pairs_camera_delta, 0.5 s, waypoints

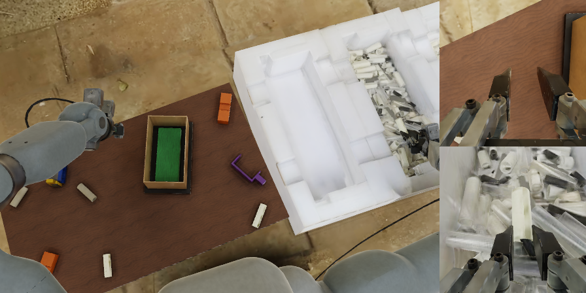R 605 -47 1382, -21 -43 88, 96 -28 9, 19. L -302 -38 1231, 0 4 100, 100 2 0, 27. Camera 1447, 0 -30 -95

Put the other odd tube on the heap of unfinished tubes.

R: position x=-1 y=+0 z=+1 grip=+17 | L: position x=+0 y=+0 z=+0 grip=-1
